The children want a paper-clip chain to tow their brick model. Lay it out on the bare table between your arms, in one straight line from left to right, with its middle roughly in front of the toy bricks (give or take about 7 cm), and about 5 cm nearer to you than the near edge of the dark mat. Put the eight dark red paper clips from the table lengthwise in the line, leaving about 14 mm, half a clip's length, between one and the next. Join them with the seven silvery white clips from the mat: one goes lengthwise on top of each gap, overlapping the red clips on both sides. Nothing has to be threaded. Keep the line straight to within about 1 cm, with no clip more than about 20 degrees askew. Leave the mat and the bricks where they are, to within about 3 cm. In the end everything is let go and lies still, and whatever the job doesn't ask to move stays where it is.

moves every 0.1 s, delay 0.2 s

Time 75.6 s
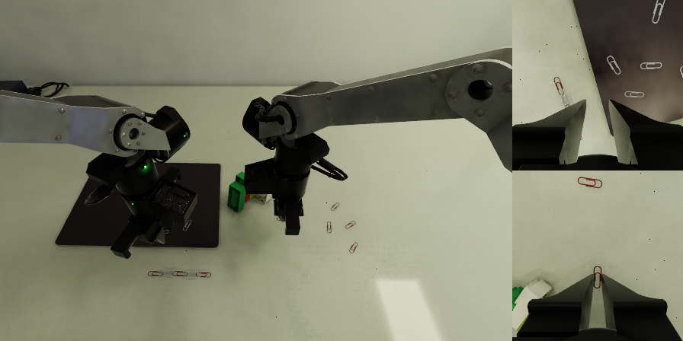C546 R512608317500600499497499400008 L457607311501600499530500595026

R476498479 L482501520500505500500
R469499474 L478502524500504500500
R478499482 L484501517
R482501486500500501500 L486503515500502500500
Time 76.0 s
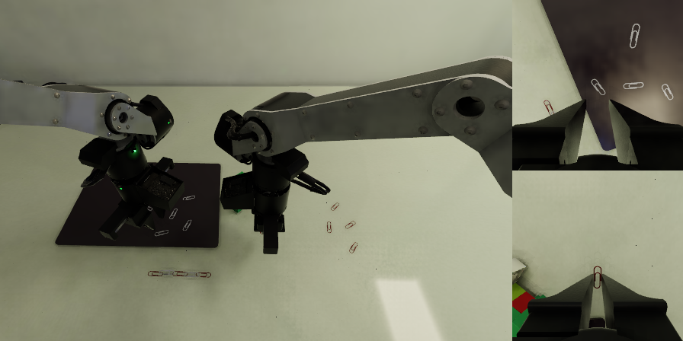C546 R503608309500600499497499400008 L451607318501600500536500593026

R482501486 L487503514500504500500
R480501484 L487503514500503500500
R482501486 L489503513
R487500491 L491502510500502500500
